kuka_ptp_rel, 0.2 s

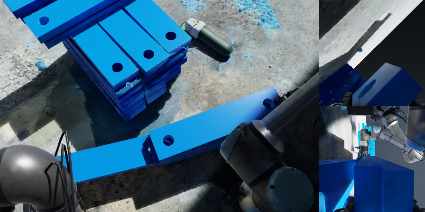R joints 2 -35 95 -57 -72 -90, 224 -587 182, 28 96 4, -1 -4 100, 69. L joints 64 -28 149 -120 82 -135, 472 269 123, 95 -30 0, 21 67 71, 76. Camera 121 13 1100, 34 -24 -91, -57 -82 0

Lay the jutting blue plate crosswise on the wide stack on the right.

R: PTP_REL {A1 -0.13, A2 0.29, A3 -0.81, A4 0.51, A5 -0.14, A6 0.00}
R: GRIP(27.9)
L: PTP_REL {A1 0.05, A2 -0.06, A3 -0.01, A4 0.10, A5 0.03, A6 0.00}
L: GRIP(75.6)
